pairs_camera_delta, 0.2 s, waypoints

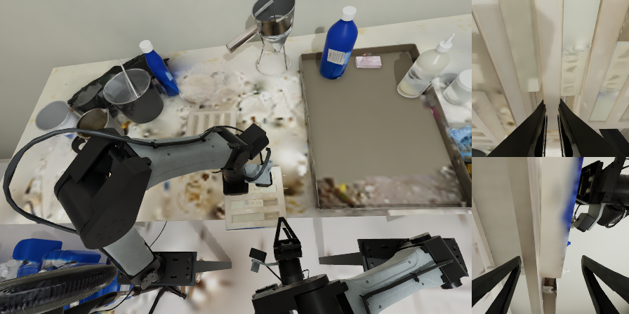R 127 193 637, -11 -88 47, -16 -45 -88, 89. L 3 85 686, 7 42 90, 6 90 -43, 17. Camera 695, -15 -42 -90

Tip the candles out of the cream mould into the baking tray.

R: position x=+0 y=+0 z=+0 rotation rx=+0.0 ry=+0.0 rz=-0.1 grip=-1 | L: position x=+22 y=+4 z=-19 rotation rx=+0.2 ry=+5.0 rz=+1.1 grip=-17
